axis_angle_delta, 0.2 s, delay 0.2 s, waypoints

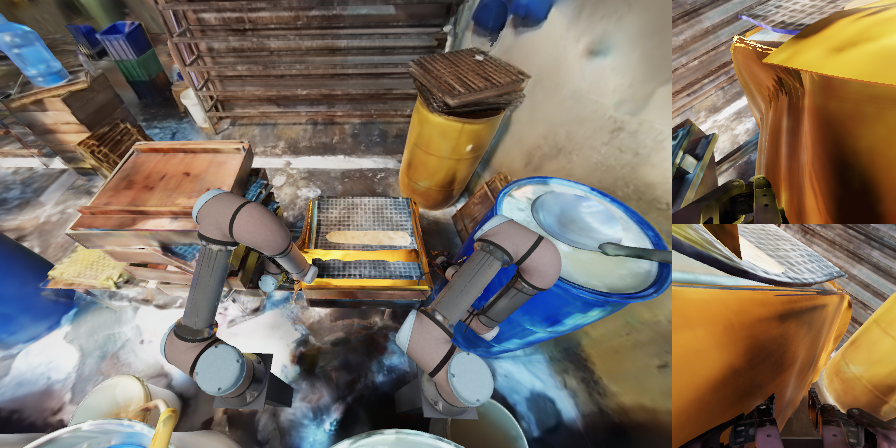R 590 -436 596, 82 28 -50, 53 -72 46, 36. L 578 257 587, 79 -19 -58, -46 -81 -37, 36. Camera -109 -3 1724, 62 4 -78, 4 -100 -2

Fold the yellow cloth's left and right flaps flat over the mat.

right position: 0.1 -1.2 2.8; rotation: -0.87 0.12 -0.48 7.5; gripper: 3.6
left position: 0.2 1.1 3.1; rotation: 0.97 -0.19 -0.13 17.0; gripper: 3.6
